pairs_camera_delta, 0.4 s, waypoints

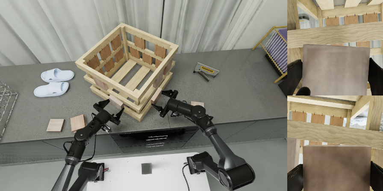R 71 18 776, -78 -31 54, -53 79 -31, 77. L -141 49 765, 52 -58 62, -82 -55 18, 77. Camera 882, -2 -51 -86

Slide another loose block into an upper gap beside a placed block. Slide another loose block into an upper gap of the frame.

R: position x=-11 y=-8 z=-6 rotation rx=-4.8 ry=-5.5 rz=+4.0 grip=-17 | L: position x=+8 y=-13 z=-3 rotation rx=-3.2 ry=+6.4 rz=-4.9 grip=-17
